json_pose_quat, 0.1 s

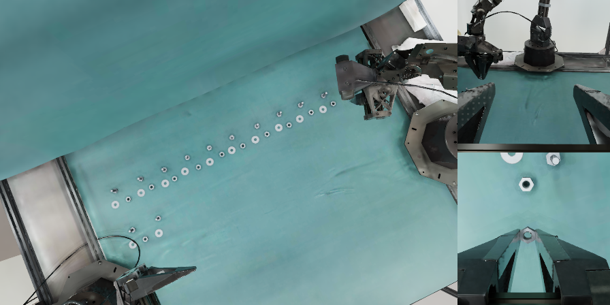R 201 -299 52, 5 15 -99, 94 -34 -1, 11. L 8 183 307, 3 -100 3, -100 -3 0, 62. Camera 136 75 760, 10 -5 -99, -42 -91 0
{"right": {"position": [0.201, -0.299, 0.052], "rotation": [0.046, -0.817, -0.572, -0.061], "gripper": 0.011}, "left": {"position": [0.008, 0.183, 0.307], "rotation": [0.502, 0.500, -0.483, 0.515], "gripper": 0.062}}

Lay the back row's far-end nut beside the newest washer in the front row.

{"right": {"position": [0.189, -0.222, 0.061], "rotation": [0.065, -0.803, -0.585, -0.094], "gripper": 0.000}}
